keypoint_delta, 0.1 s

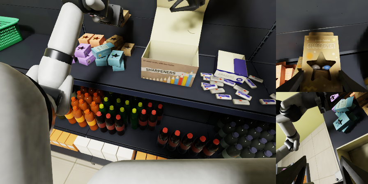R 109 120 499, -86 50 -5, 37 71 60, 52. L -85 209 622, 32 49 81, 92 3 -38, 44. Base. Camera 386, 0 73 69, 100 0 0

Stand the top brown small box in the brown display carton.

R502501500501502503498496498 L509504482509484501521481505 B500500500
